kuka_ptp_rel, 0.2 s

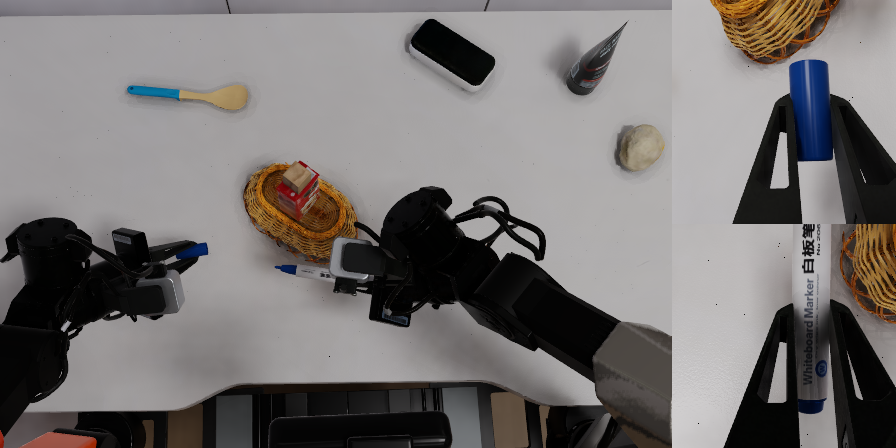R joints 48 100 -67 22 19 -27, 209 -11 113, 16 61 -77, 98 -17 7, 15. L joints -7 79 -28 -6 -38 72, 247 194 100, 49 -67 -56, -82 -13 -56, 16. Camera 31 13 909, 30 0 -96, -1 -100 0

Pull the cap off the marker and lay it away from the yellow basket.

R: PTP_REL {A1 1.18, A2 2.17, A3 1.73, A4 -3.67, A5 0.12, A6 0.59}
R: GRIP(0.0)
L: PTP_REL {A1 6.72, A2 0.58, A3 0.39, A4 1.69, A5 1.02, A6 -6.82}
L: GRIP(0.0)
